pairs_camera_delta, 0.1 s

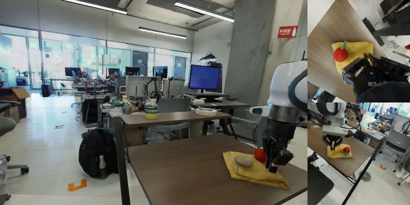R 400 220 509, -6 98 17, -25 15 -95, 16. Camera 335, 6 -98 -18

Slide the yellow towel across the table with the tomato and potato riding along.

grip=+19
